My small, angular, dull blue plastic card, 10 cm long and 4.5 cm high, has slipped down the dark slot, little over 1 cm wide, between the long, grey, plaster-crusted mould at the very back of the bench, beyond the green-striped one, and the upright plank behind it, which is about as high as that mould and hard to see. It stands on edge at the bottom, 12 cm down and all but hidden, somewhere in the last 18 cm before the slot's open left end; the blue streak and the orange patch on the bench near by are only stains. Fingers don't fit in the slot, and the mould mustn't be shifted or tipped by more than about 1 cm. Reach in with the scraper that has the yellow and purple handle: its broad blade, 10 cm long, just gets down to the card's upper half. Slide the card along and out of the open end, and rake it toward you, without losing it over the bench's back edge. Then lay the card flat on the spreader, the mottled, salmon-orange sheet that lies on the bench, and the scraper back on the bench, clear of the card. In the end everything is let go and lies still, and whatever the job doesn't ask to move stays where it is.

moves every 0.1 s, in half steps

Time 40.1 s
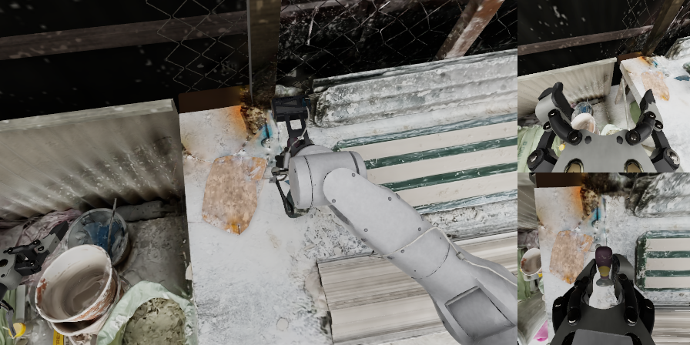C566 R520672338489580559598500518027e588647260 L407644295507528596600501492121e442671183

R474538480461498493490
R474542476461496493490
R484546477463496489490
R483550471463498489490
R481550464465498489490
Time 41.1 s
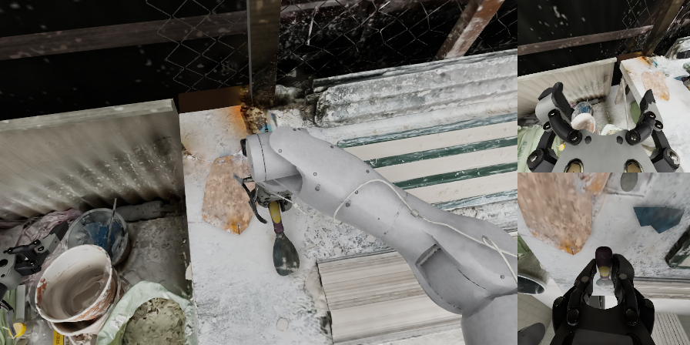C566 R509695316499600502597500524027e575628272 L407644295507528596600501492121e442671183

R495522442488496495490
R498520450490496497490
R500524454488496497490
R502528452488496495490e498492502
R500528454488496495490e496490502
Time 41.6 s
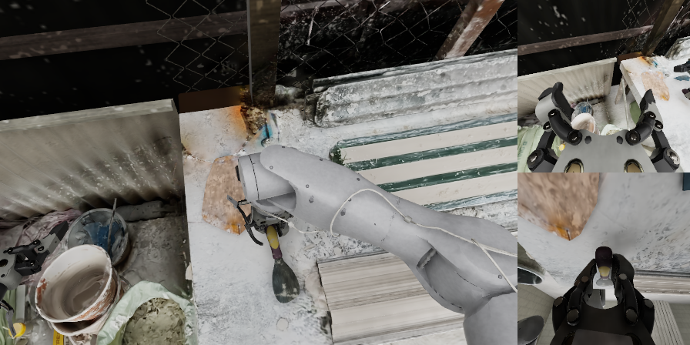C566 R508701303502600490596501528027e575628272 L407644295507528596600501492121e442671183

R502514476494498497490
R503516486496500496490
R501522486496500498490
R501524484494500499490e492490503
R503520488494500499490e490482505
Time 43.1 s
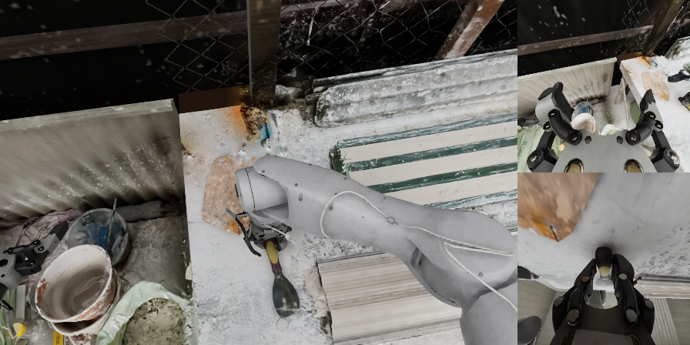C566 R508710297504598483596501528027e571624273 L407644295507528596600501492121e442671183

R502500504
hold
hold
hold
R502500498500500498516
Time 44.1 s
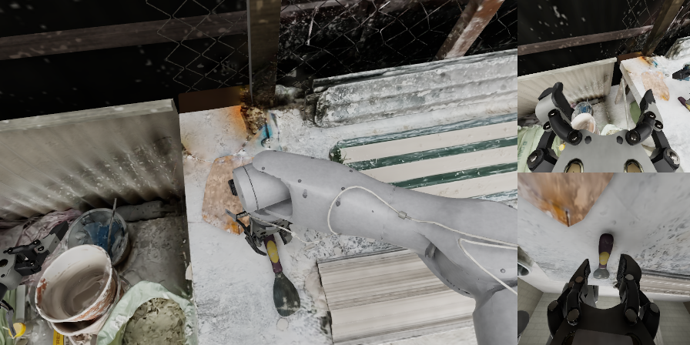C566 R508701299504599488591501542051e574616275 L407644295507528596600501492121e442671183

R519476532512466503507
R519482536510466505505
R526488544510468505506
R526490548509466505500
R529494552508466503505
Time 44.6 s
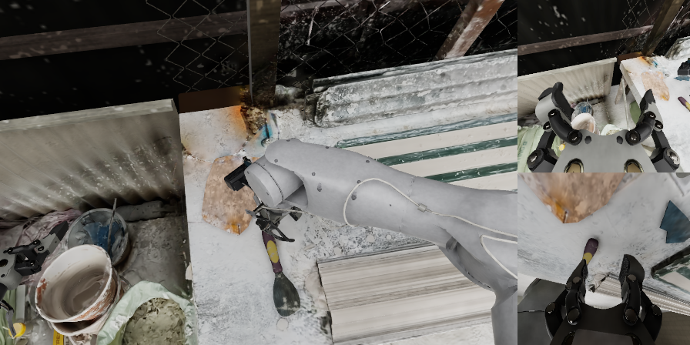C566 R513697308501600497572501569060e578610275 L407644295507528596600501492121e442671183

R529496556508468503500e506478501
R529496554506468501505e502480500
R529496556506466499500
R525500550506466499505
R524502546506466499500
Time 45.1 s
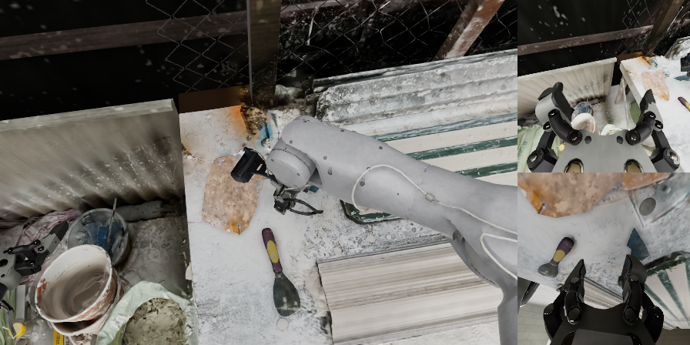C566 R519697321499600502546498589067e578607275 L407644295507528596600501492121e442671183

R522502544506466497505
R522504544506466497500
R520506544506466499505
R522508544506466497500
R516506525504482498500
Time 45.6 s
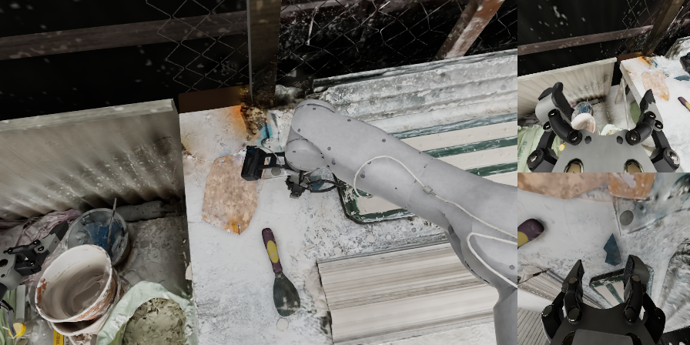C566 R524697331498600506517494598073e577607275 L407644295507528596600501492121e442671183

R512508519504484498500
R512510523504478498500
R514510525502480498500
R509506515500490500500
R507506513502492498505
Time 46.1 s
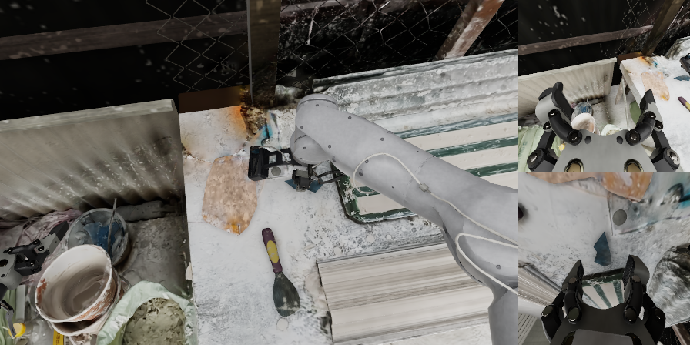C566 R526699337498600508502492600074e575608275 L407644295507528596600501492121e442671183

R507508511502488498505
R507508511502490498500
R507506511502492498500
R505506510502490500500
R505506510502490500500
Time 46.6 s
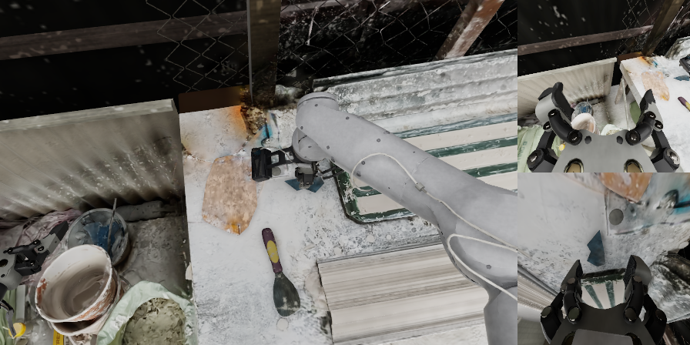C566 R527700339498599510492490599078e574609275 L407644295507528596600501492121e442671183

R509506509500492498500
R507506505
R502504502
hold
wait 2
R505516488496496498500
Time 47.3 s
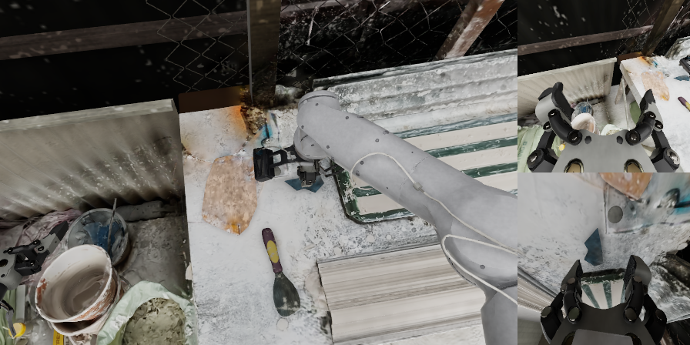C566 R528701340498600509489491599078e573610275 L407644295507528596600501492121e442671183

R508528479490494497500
R510528479490494497500
R505524488494498499493
R503522494496498498492
R503520494496498498495
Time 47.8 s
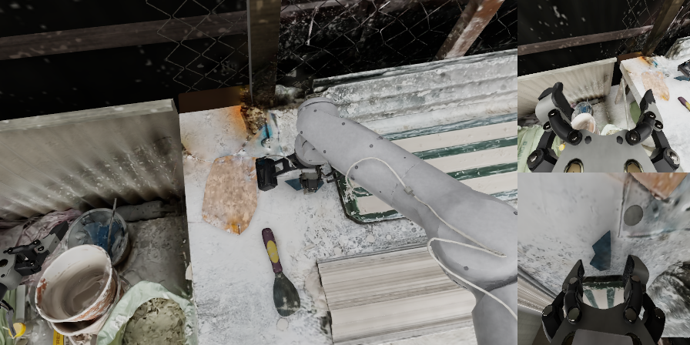C566 R530707337500600503485497599071e571613275 L407644295507528596600501492121e442671183

R502516496
R500514498498500500494
R500514498498500500494
R500514498
R502514498498500500500
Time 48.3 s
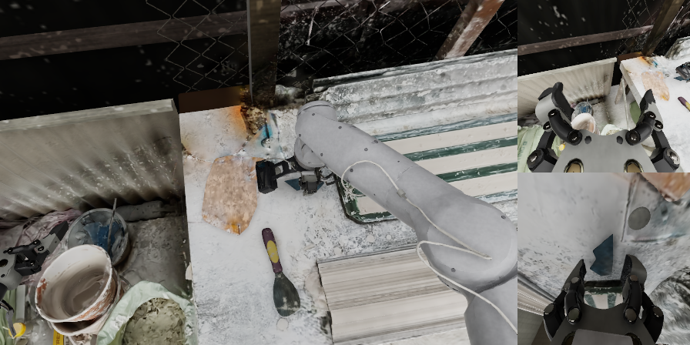C566 R530710336499600501485499599065e569616275 L407644295507528596600501492121e442671183

R502510498
R500504500
R500502500
R500500500500500498460
R500502500500500498460
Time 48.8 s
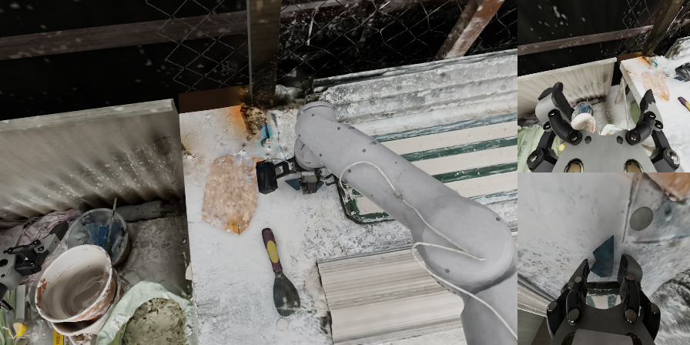C566 R530711336500600501485499599053e569617274 L407644295507528596600501492121e442671183

R500502498500500500460
R502500498500500500460
R502500500500500500460
R500500500500500500460
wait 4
R498480498
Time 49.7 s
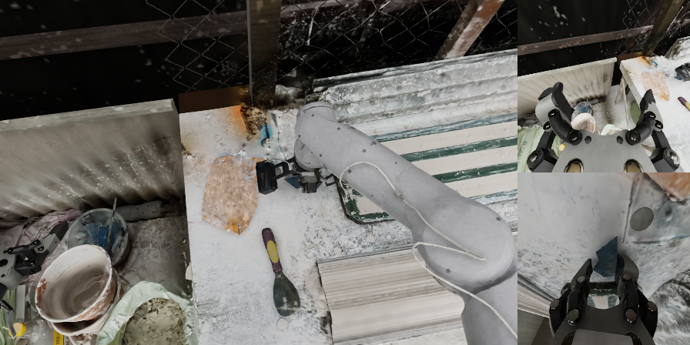C566 R530711336500600500485500599042e569616274 L407644295507528596600501492121e442671183

R496458496502500500490
R475446494506500501490
R455444488506500503490
R436462482
R430474484504500502490
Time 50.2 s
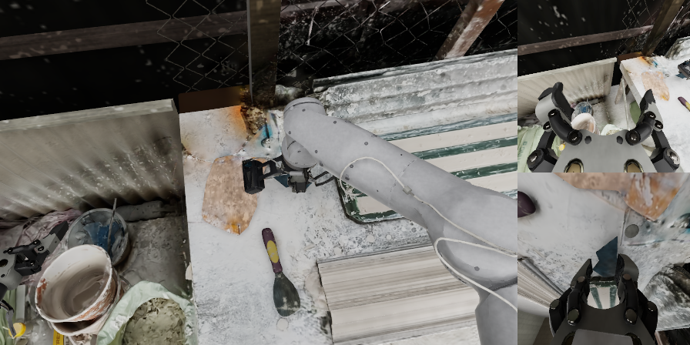C566 R521701332499600504486496599042e570610275 L407644295507528596600501492121e442671183

R430484484
R428488482
R426492483502498504490
R430496480e461514493
R432502478
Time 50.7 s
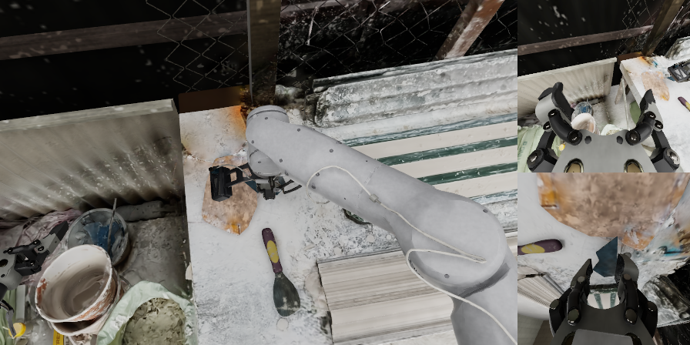C566 R504699328498600505485494599042e560611274 L407644295507528596600501492121e442671183

R432508480
R436508480
R457504486
R465504489
R469506491500500502490
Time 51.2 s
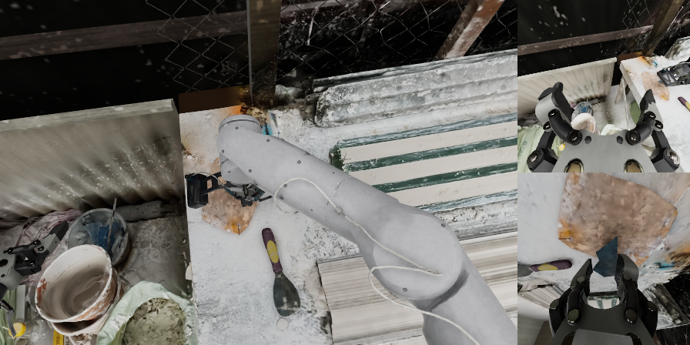C566 R493701325498600505485494599042e550614271 L407644295507528596600501492121e442671183

R469508489
R475506492
R482504496
R484502495
R486502495
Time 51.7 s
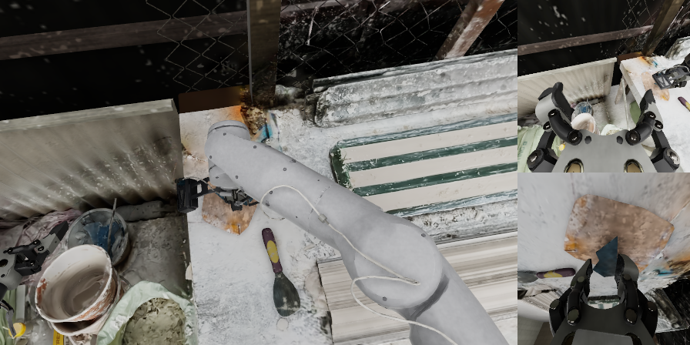C566 R488702323497600505485494599042e545616269 L407644295507528596600501492121e442671183

R488502495
R488504497
R488502497
R492502499e500506498
hold
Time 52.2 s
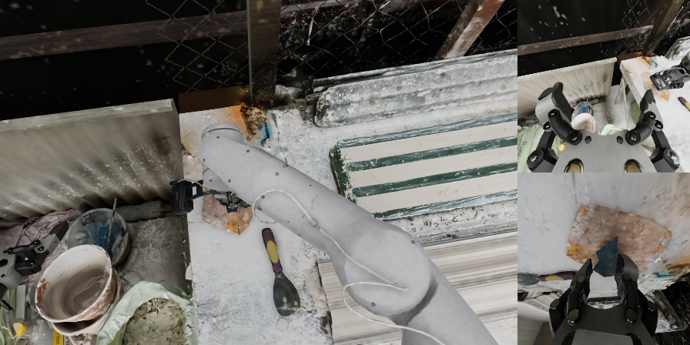C566 R485703322497600506485494599042e542617267 L407644295507528596600501492121e442671183

hold
hold
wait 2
R500508500
R500516500
R498520498
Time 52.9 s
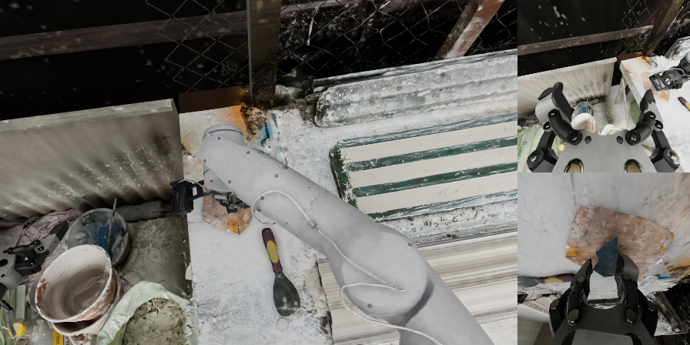C566 R485705322497600505485494599042e541619267 L407644295507528596600501492121e442671183

R500518498
R500514498502500502490e504508500
R500514500e504508500
R502514498
R502514500
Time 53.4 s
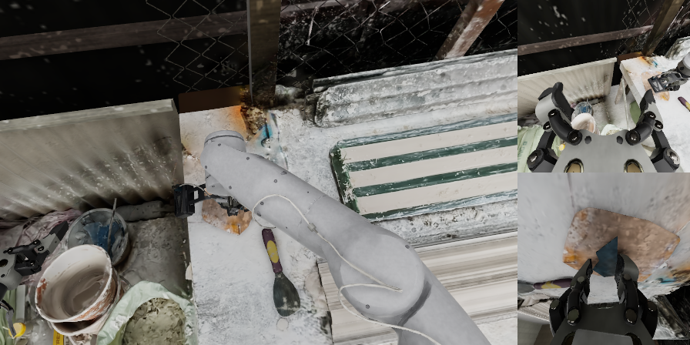C566 R485708322496600506485493599042e541621266 L407644295507528596600501492121e442671183

R500510500e487510491
R500506500
hold
hold
hold
R498500500500500500520
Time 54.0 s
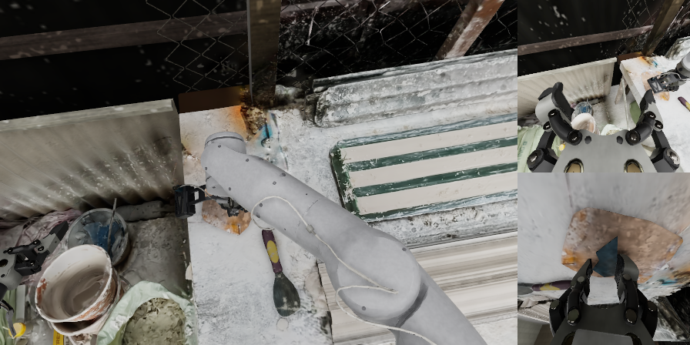C566 R485709322496600506485493599042e541621266 L407644295507528596600501492121e442671183

R498500500498500500520
R500474500500500500517
R500446500
R512414501500500500505
R526398500500500500505
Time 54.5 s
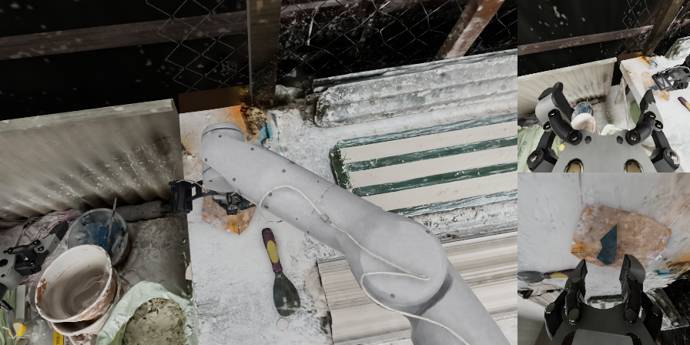C566 R486698320497600505485494599062e548615270 L407644295507528596600501492121e442671183

R545396492500500500514
R561402488502500500512
R544442494502500500507
R518478502
R504498502
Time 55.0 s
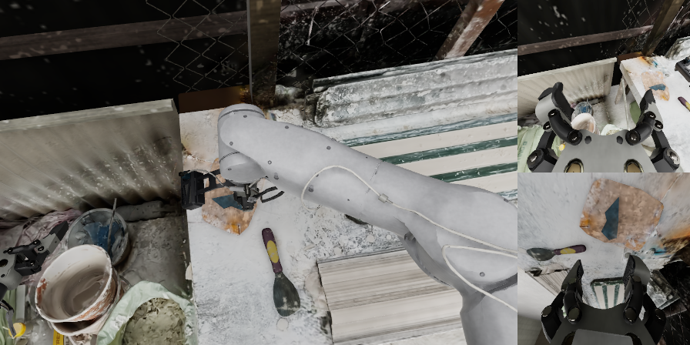C566 R494683318497600506486493599075e562605275 L407644295507528596600501492121e442671183

hold
hold
hold
hold
hold
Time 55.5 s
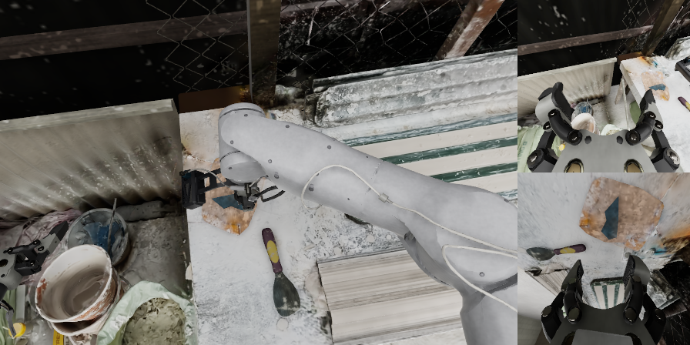C566 R495683319497600506486494599075e562605275 L407644295507528596600501492121e442671183

hold
hold
hold
hold
hold
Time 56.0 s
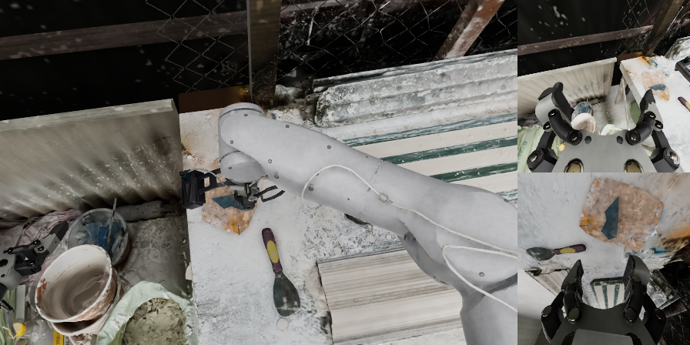C566 R495683319497600506486494599075e562605275 L407644295507528596600501492121e442671183

hold
hold
hold
hold
hold
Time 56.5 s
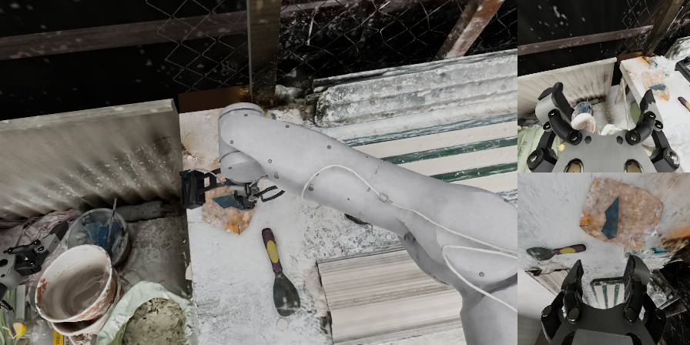C566 R495683319497600506486494599075e562605275 L407644295507528596600501492121e442671183

done
